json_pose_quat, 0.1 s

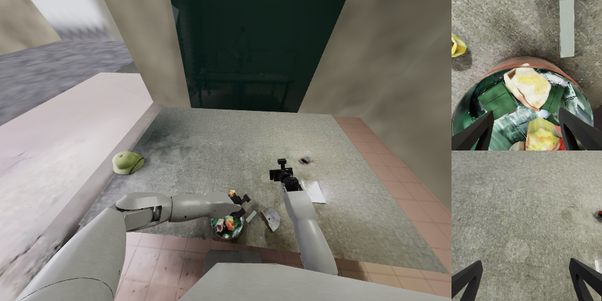R 590 -278 294, 78 -7 -63, 3 -99 15, 89. L 382 -5 134, 7 -12 -99, -81 -59 1, 65. Base. Camera 158 60 1028, 63 1 -77, 1 -100 0
{"right": {"position": [0.590, -0.278, 0.294], "rotation": [0.061, 0.901, 0.046, 0.427], "gripper": 0.089}, "left": {"position": [0.382, -0.005, 0.134], "rotation": [0.037, 0.889, -0.452, 0.059], "gripper": 0.065}, "base": [0.000, 0.000, 0.000]}

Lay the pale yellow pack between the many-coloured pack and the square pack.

{"right": {"gripper": 0.090}, "left": {"position": [0.380, -0.006, 0.132], "rotation": [0.044, 0.884, -0.461, 0.060], "gripper": 0.066}}
